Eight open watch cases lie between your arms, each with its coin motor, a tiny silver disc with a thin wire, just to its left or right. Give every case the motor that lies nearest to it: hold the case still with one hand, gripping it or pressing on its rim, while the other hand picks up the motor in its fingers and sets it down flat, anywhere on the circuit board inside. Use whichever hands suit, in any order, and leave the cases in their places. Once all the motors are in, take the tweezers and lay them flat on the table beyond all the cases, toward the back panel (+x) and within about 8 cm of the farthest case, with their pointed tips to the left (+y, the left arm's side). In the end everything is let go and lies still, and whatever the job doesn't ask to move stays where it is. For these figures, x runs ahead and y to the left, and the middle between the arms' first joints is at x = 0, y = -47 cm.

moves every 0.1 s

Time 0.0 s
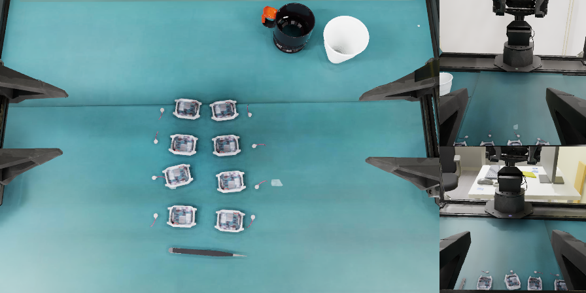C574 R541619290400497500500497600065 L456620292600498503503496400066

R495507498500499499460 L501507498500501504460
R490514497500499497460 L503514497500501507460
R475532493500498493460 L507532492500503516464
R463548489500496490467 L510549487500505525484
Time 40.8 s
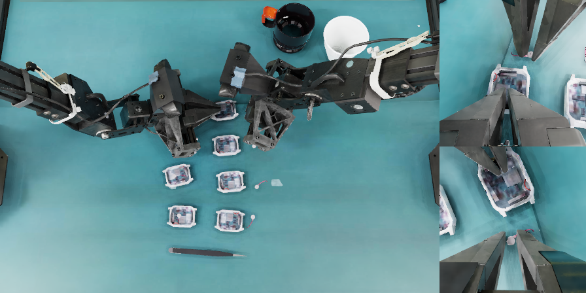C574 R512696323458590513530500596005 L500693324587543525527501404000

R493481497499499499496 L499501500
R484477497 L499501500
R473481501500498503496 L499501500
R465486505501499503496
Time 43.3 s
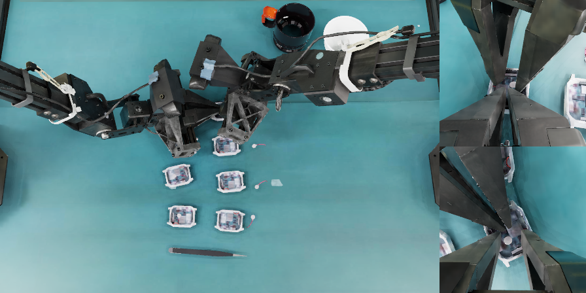C574 R502694325460591512529500596012 L500693324587543525527501404000

R499485499 L500493500
R499481500 L500487500
R498478499 L501482500
R506478493501499503500 L492481492500501498500
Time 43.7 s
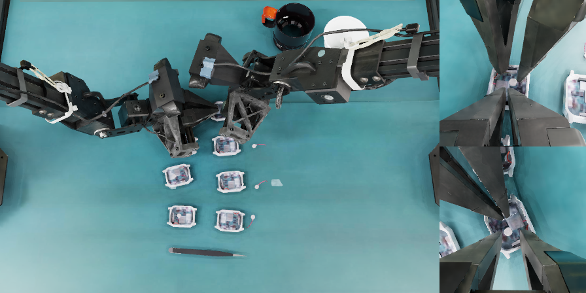C574 R503692325461592512529500596011 L498693324585546525527501404000

R517481487501499503500 L484482486500502497500
R535486472501496503500 L485482472501506497500
R548492460500494502500 L490483462501509496500
R540495460500492502500 L500485459501510496500
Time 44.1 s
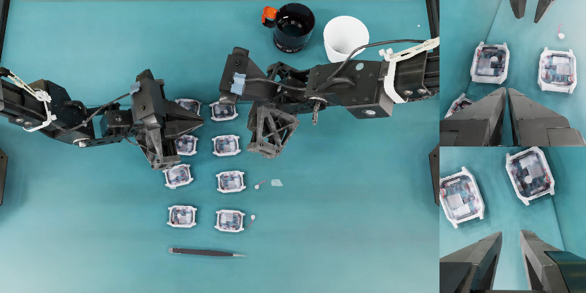C574 R515689315460591510524500597011 L492691315586547520522501402000

R529498464500492502500 L506488462501509496500
R509500477500495502500 L514490474500507496500
R495501487500497502500 L519491482500505496500
R494500494 L517492492500503496500
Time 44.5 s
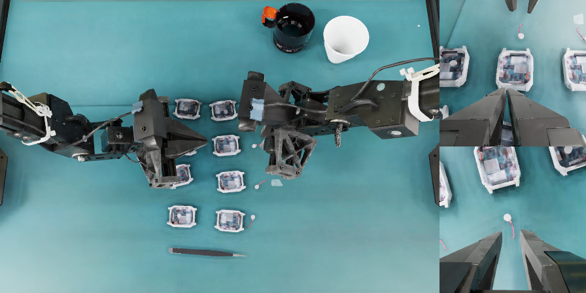C574 R518690308458590507518500598011 L494691307588546514515501401000

R496500498 L512493496500501497500
R497498499 L509491497501501497500
R497497499 L508492496501501497500
R497497499 L509491496501501497500
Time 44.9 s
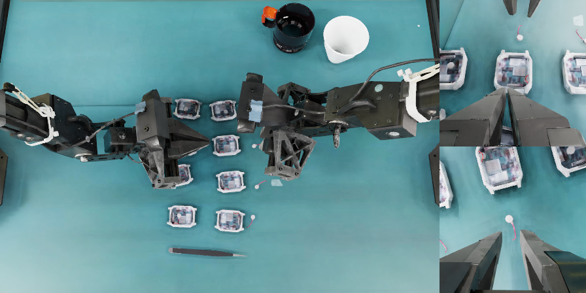C574 R518690308458591507517500598011 L495691307588546514515501401000

R498498499 L508491496501501497500
R498498499 L506493498
R498499499 L504494499
L503495500
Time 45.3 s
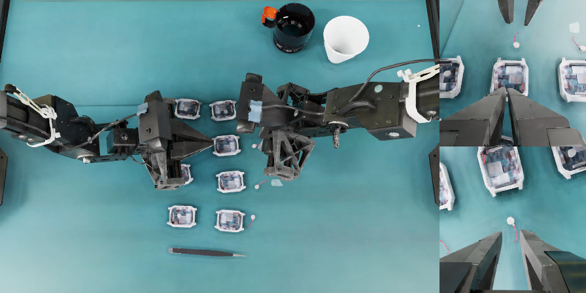C574 R518690307458590507517500598011 L497690307588545513514501401000

L502496500
L502497499
L501497499
L501498501
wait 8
R497503501500500500505 L505501501
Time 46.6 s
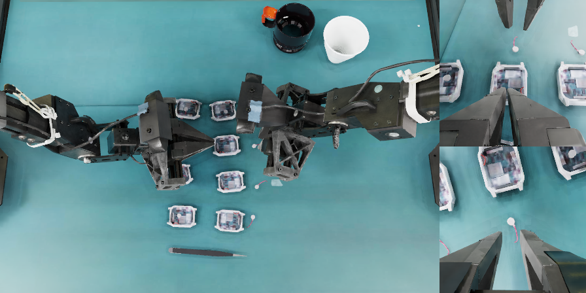C574 R517690307457590507518500598012 L498689306589544513514501401000

R495508501500499499505 L511503502
R494512501 L510507502
R494516501 L506513501
R496514501 L501516501
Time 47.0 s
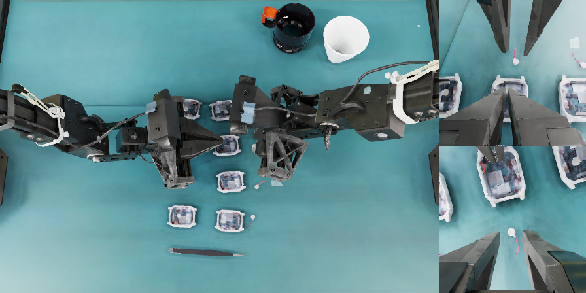C574 R515693308457590507517500598015 L501689307590542513514501401000

R498512501 L499516500
R499509500 L499515500
R500508500 L499515500
R500505500 L498512500
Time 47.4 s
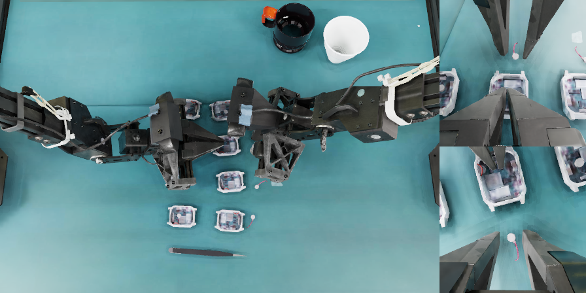C574 R514695308457590507518500598015 L501692307589543513514501401000

R501504500 L498510500
R502503499 L497508501
R501503500 L497508500
R502503500 L497508500
R501502500 L497508500
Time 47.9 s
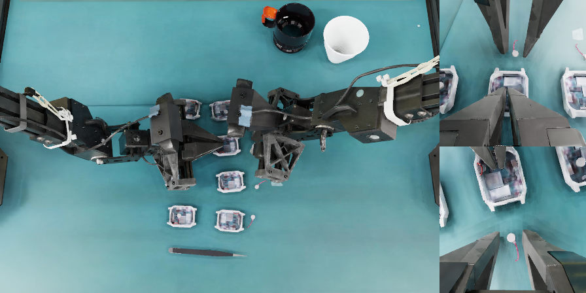C574 R515696308458590507517500599015 L501692307589543513514501401000

L498506500
L498504499
L499503500
L499502500
L499503500
L499503500
hold
L499502500
L499503500
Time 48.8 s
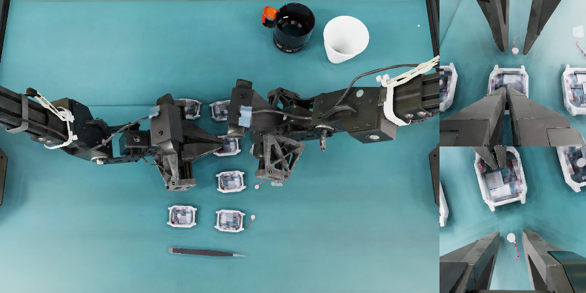C574 R515696308458590507517500599015 L501693307589543513514501401000

R500500499500500500485 L498502499
R500500500500500500485 L499503499
R500500500500500500494 L499502500
R500501501500501500495
R501502500500501500495 L499502500
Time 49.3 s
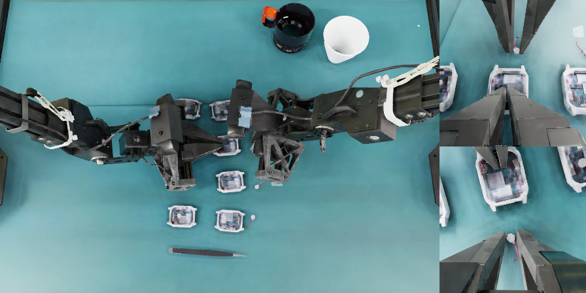C574 R514696308458590507517500599006 L501693307589543513514501401000

R501502500500500500495
R499493499
R498486498 L499502500
R491481496 L499502501
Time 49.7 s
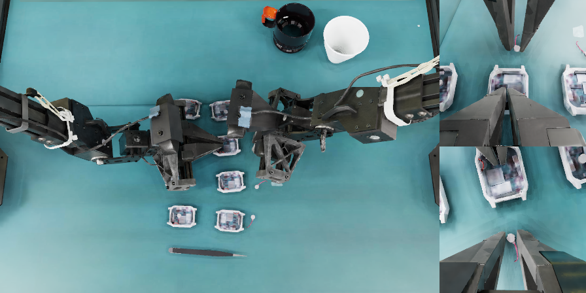C574 R515695308460591507517500599006 L501693307589543513514501401000

R483477497501499502495 L499502500
R471481499501498502495 L499502500
R462485502500499503495 L499502500
R468495503
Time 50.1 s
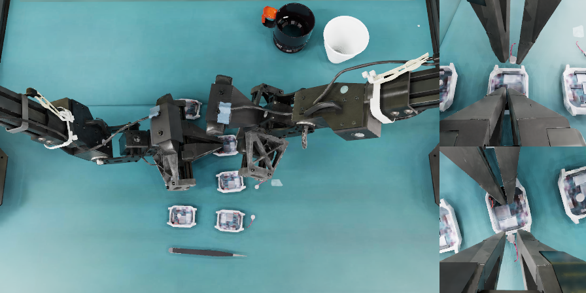C574 R506691308459591507516500599006 L501693307589543513514501401000

R478500502 L499502500
R488503501
R492504500
R494503500
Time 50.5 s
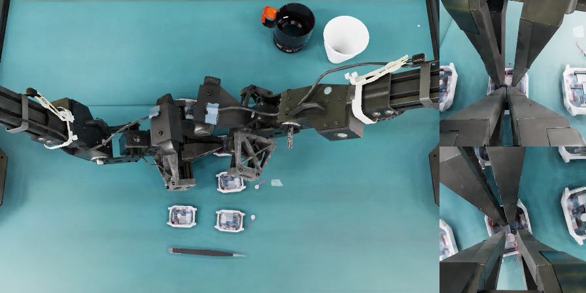C574 R503694308459591506516500599006 L501693307589543513514501401000

R495503501
R497500500
R496499500
R498499500
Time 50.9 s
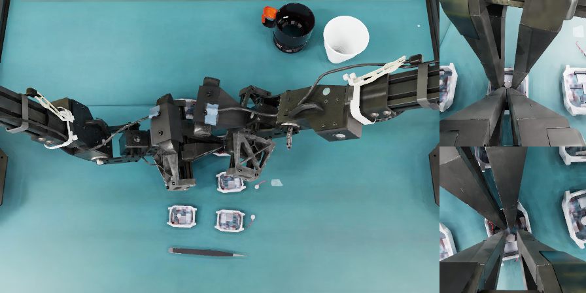C574 R503694308458591506516500599006 L501693307589543513514501401000

hold
R498499500
R498499500 L499502500
hold
R498500499
L499502500
R498500500 L499502501
R498499500
R498497500501500501514
R500495500501500500506
R498489500 L500497500
R499485498 L500494500
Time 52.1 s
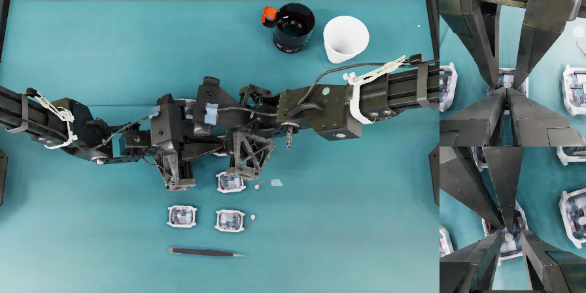C574 R503694309459591507516499599012 L501693307589543513514501401000

R498480498 L499489500
R496477498 L500483500
R505478492500499503500 L494481495500501498500
R513480486500497504500 L489481489500503497500
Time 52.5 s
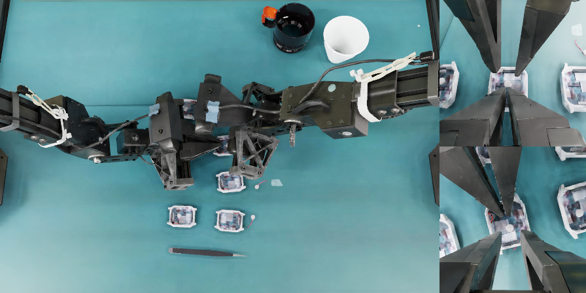C574 R504691308460591507515499599012 L500692307588546513514501401000

R532487470500493503500 L488485476500506497500
R545492459500490503500 L490486464500509497500
R540496456500489502500 L495488460500510497500
R528497460500489502500 L499489463500509497500
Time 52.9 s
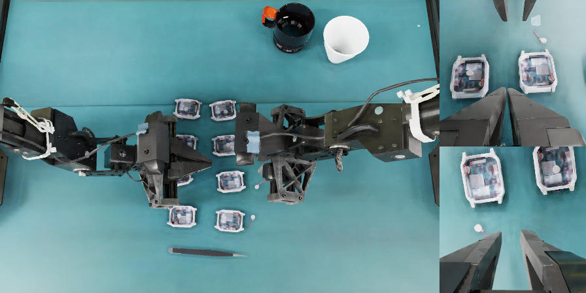C574 R518689295458591502505500600012 L496691295589546504504501400000

R509500472500492501500 L507492475499506497500
R496501480500494501500 L513494483499504497500
R494500491 L512494492500502497500
R495499495 L508494496
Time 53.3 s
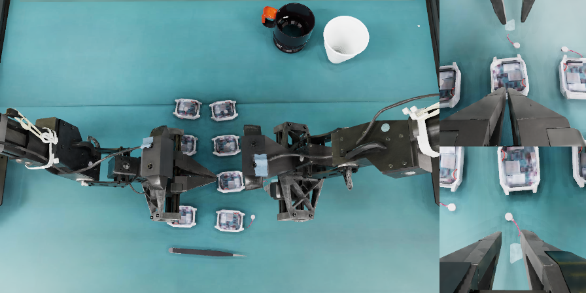C574 R519691289458591499499500600012 L498691290589546500500501400000

R496498498 L505495497
R496497498 L504495498
R496497498 L504494499
R497497498 L504493499
R497497498 L504494499
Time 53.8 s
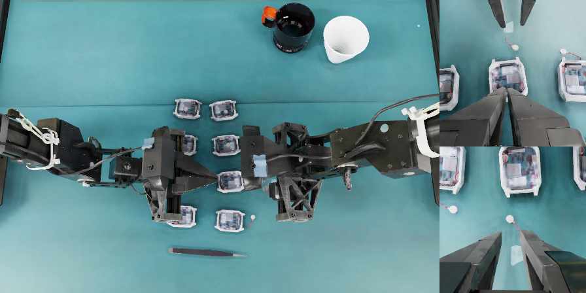C574 R519690289458591499499500600012 L499690290589545500499501400000

R498499499 L503495499
L501496500
L501497500
L500498500
L501497500
L500498500
L501498500
hold
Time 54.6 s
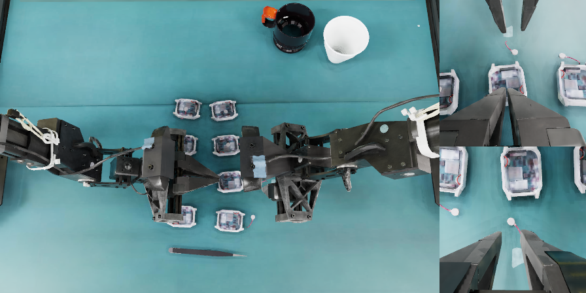C574 R518690289457590499498500600012 L499689290590544500499501400000

hold
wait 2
R497503500500501501505 L505502499
R495508500500501500505 L510503500
R494512499 L510507499
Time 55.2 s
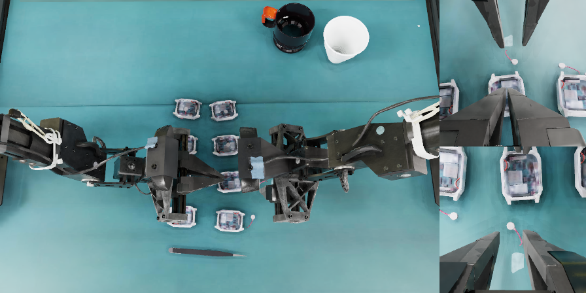C574 R517691289457590500498500600016 L502688290591542500499501400000

R494514500 L506513500
R496512500 L502515500
R497510500 L500515500
R499507501 L499515500
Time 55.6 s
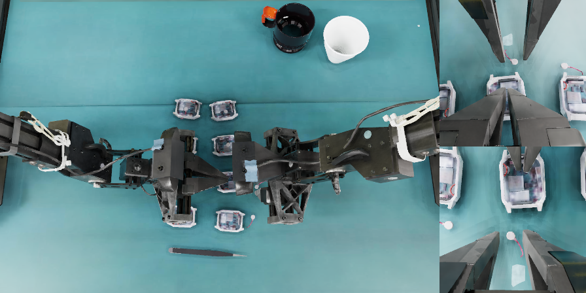C574 R515695289457590500498499600016 L503691290590543500499501400000

R500505500 L498516500
R501503500 L498512500
L499509500
R501502500 L498507500
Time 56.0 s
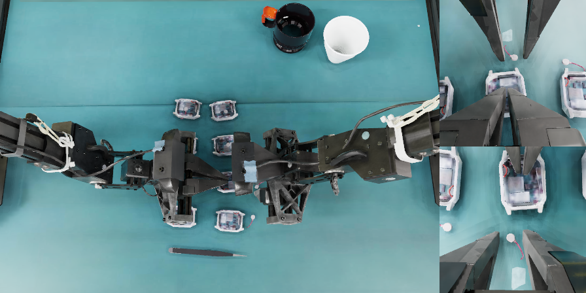C574 R515696289457590500498500600016 L503692290590543500499501400000

L498508500
L498508500
R501502500 L498507500
L498505500
L499503500
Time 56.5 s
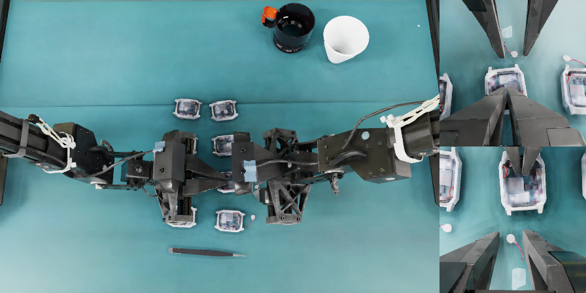C574 R515696289457590500499500600016 L503693290590543500499501400000

L499503499
L499503499
L499502500
L499503500
R501501500500500500484 L499503500
R501501500500500500484 L499502499
R502501501500500500494 L499502500
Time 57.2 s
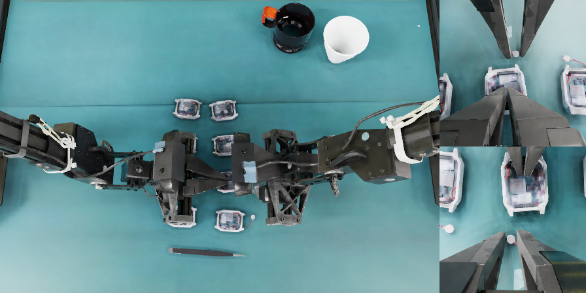C574 R515696288456590499498500600006 L503693290590543500499501400000

R502501500500500500495 L499502500
R502501501500500499495 L499502499
R503501501500500499495 L499502500
R501493502 L499502499
R499485503 L499502500
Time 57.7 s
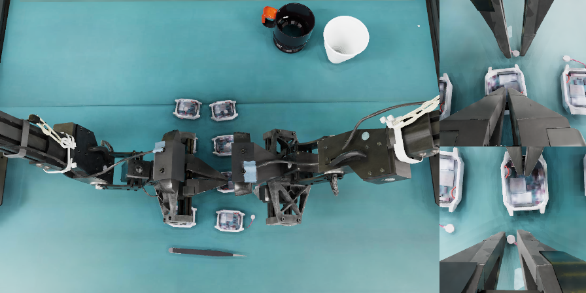C574 R516696288458591499499500600006 L503693290590543500499501400000

R493480507501502500495
R484476510501503502495 L499502499
R471481510500502503495 L499502500
R463487507500501503495 L499502500
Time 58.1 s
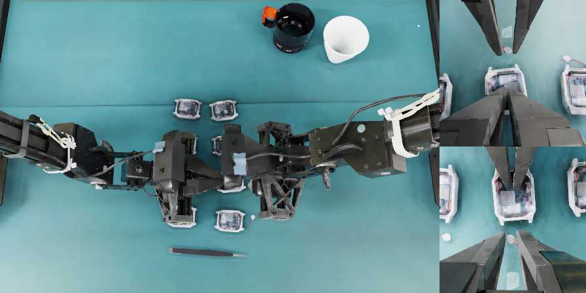C574 R513692290459591500500500600006 L503693290590543500499501400000

R468494505 L499502500
R477499502 L499502500
R486502502 L499502500
R491504502 L499502500
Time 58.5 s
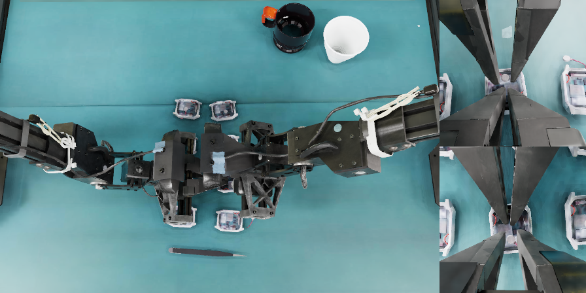C574 R505693291459591500501500600006 L503693290590543500499501400000

R494504500 L499502500
R494502498 L499502500
R495500498 L498503499
R496499499 L499502500
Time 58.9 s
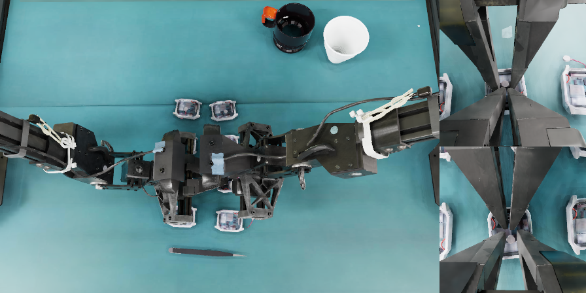C574 R505694291458591501501500600006 L503693290590543500499501400000

R496498499 L499502499
R497498499 L499502500
R497498499 L499502500
R497498499
R497498499 L499502500
R497498499
R497497499500499501514
R497494500500500502506
R498490500 L499498500
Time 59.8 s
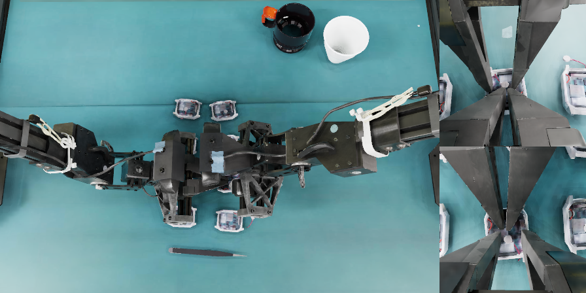C574 R504694292458591501501500600013 L503693290590543500500501400000

R498483497 L499494500
R497479497 L499489500
R495476498 L499483500
R510479491500498503500 L488482492500502499500
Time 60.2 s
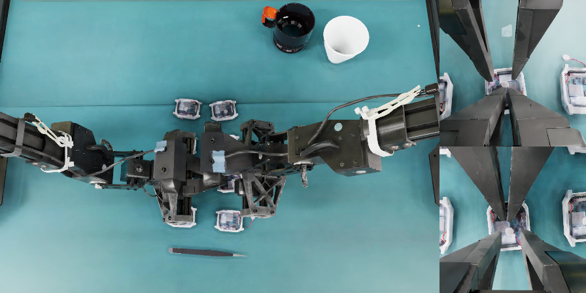C574 R506692291459591501501500600012 L502692289589545500499501400000

R525483483500496503500 L477483484500504498500
R535491468500491502500 L480487468499507498500
R534496457500488502500 L487489456499510498500
R516497461499489502500 L499492461500509498500
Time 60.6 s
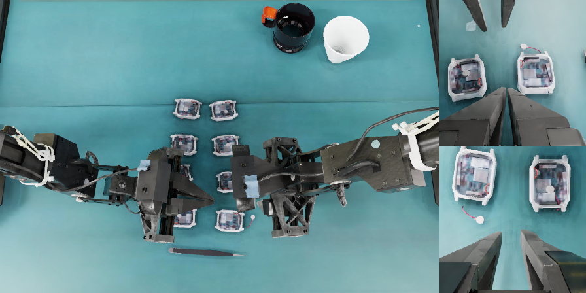C574 R517690281459591496491500600012 L497691278589546491490501401000

R500498470499492502500 L507494472500507498500
R494497486500496502500 L509493488499503497500
R494497494 L507495496
R494496497 L504495500
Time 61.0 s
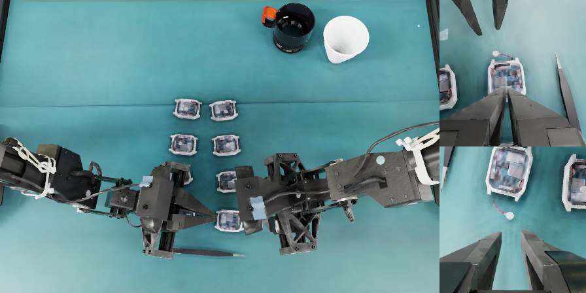C574 R517691276459591494485499599012 L498690273589545488485501401000

R494496497 L503495500
R494496498 L503494501
R494495498 L503494501
R496497498 L503495501
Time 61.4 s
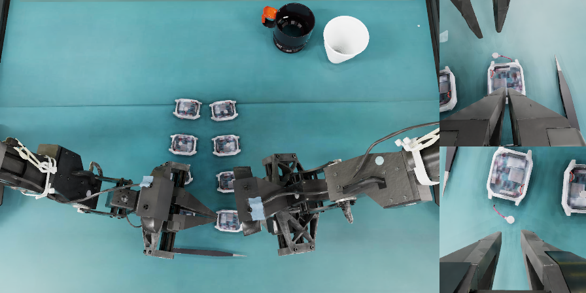C574 R516690276458591494485499599012 L499690273589544487485501401000

R498498499 L502496501
R499498499 L501497501
hold
L500498501
L501498500
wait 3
R497503500499500500504 L505500500
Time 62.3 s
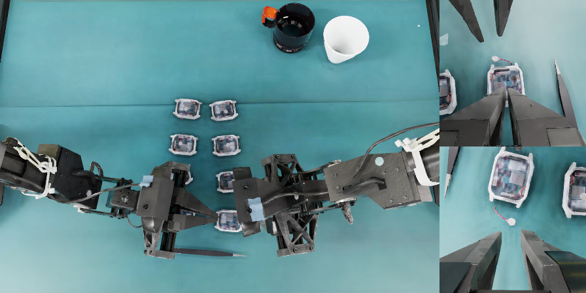C574 R516690275458590494485499599012 L499689273589543487485501401000

R495508500 L510502500
R492512500 L510505500
R493515500 L506512501
R495513501 L502515500
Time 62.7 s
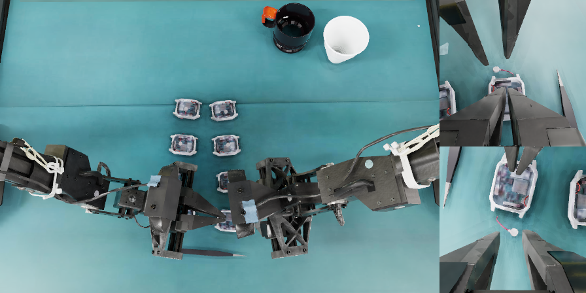C574 R514693275457590493485501599015 L502689273590542487486501401000

R498511501 L501514500
R499508501 L499514501
R499507502 L500513501
R499505502 L499512501
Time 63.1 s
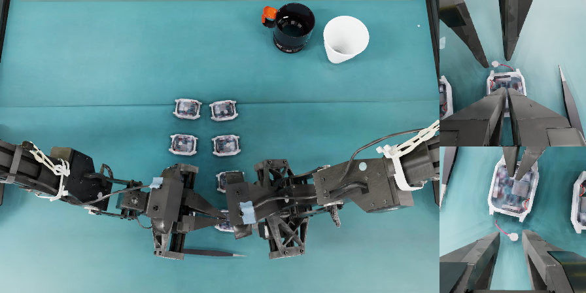C574 R513695274457590493485501599015 L502692273590542487486501401000

R500504501 L499509501
R500503502 L499506500
R500502502 L499507500
R500502501 L499507501
R500502502 L499507501
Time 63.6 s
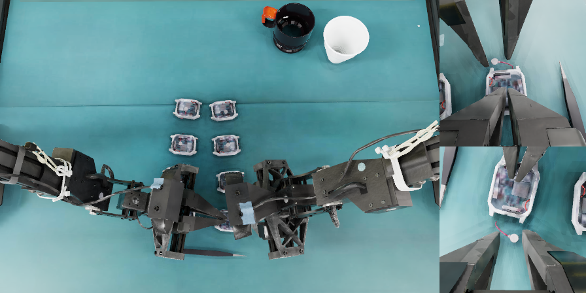C574 R513696274457590493485500599015 L502693273590543487486501401000

L499504501
L499503500
hold
R501501502
L499502500
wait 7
R501501501
hold
hold
hold
hold
hold
hold
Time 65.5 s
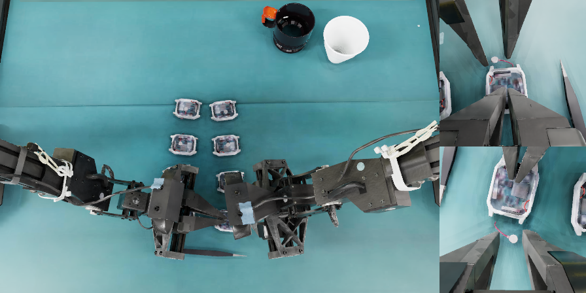C574 R513696275457590493485500599015 L502693273590543487486501401000

R501501500500501500485
R501501500500501500485
R501500500500500500494
R501501499500500500495
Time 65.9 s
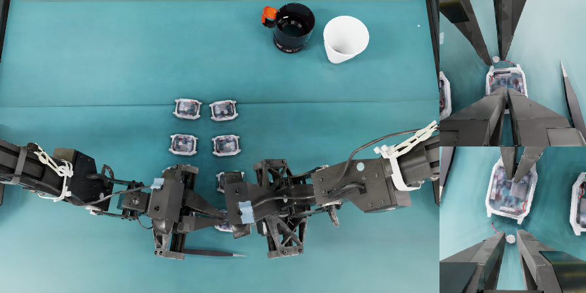C574 R513696275457590494486500599006 L502693273590543487486501401000

R501500500500500500495
R501500500500500500495
R500493500
R499484499
R493480499
R485476497
R474480495
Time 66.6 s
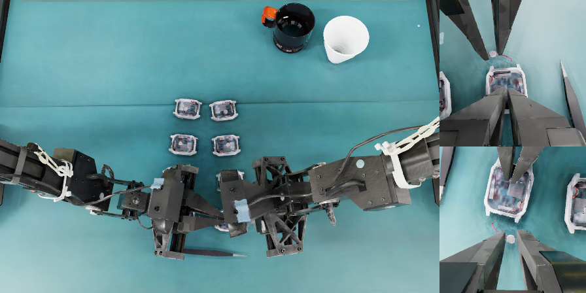C574 R512693275460591494486500599006 L502693273590543487486501401000

R467485494500500503495
R471494494
R479499494
R488502495
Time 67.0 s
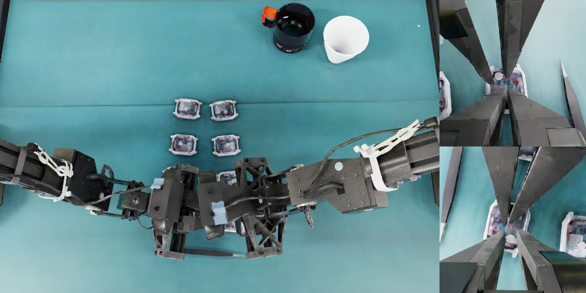C574 R505692275459591495486499599006 L502693273590543487486501401000

R492504495
R494503495
R494501495
R495499495
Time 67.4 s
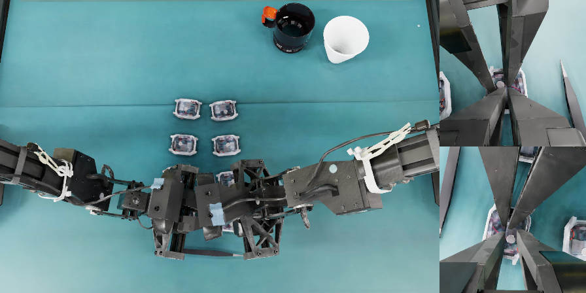C574 R504694275459591495486499599006 L502693273590543487486501401000

R496499495
R496498495
R497498496
R496498495
R497499495
R497498495
R496498496
R496498496
R497498495
R496497495
R497498495
R497496496499499501514
R497493497499499502506
